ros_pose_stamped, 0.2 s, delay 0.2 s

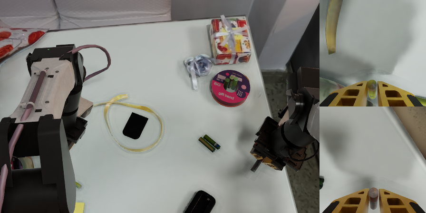R 309 -213 39, 5 19 -98, -62 -76 -18, 9. L 381 228 26, -24 30 -92, -47 -87 -16, 9. Camera 60 32 786, 46 -4 -89, -9 -100 0
right_pose: {position: {x: 0.3087, y: -0.2128, z: 0.0394}, orientation: {x: -0.939, y: 0.330, z: 0.009, w: 0.098}}
right_gripper: {position: 0.0093}
left_pose: {position: {x: 0.3808, y: 0.2278, z: 0.0264}, orientation: {x: -0.954, y: 0.227, z: 0.155, w: 0.122}}
left_gripper: {position: 0.0092}

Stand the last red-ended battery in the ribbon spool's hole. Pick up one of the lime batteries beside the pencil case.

right_pose: {position: {x: 0.3539, y: -0.2031, z: 0.0784}, orientation: {x: -0.942, y: 0.131, z: -0.286, w: 0.119}}
right_gripper: {position: 0.0029}
left_pose: {position: {x: 0.3830, y: 0.2162, z: 0.0167}, orientation: {x: -0.955, y: 0.224, z: 0.161, w: 0.110}}
left_gripper: {position: 0.0028}
